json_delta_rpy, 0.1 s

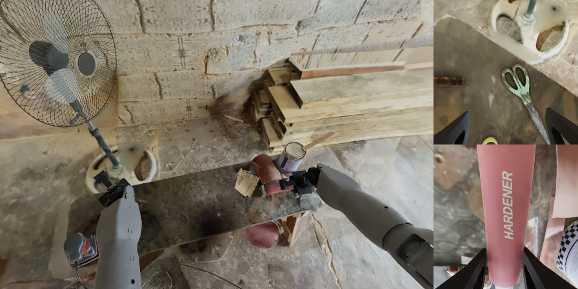R 613 -298 49, 23 17 -96, 96 14 26, 34. L 525 473 154, 39 47 -79, 77 -64 -1, 70. Base. Camera 161 61 978, 60 0 -80, 0 -100 0

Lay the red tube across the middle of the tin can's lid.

{"right": {"position": {"x": -5.8, "y": 0.1, "z": 10.3}, "rotation": {"roll": 0.0, "pitch": 0.4, "yaw": 0.1}, "grip": 0.30}, "left": {"grip": 0.80}}
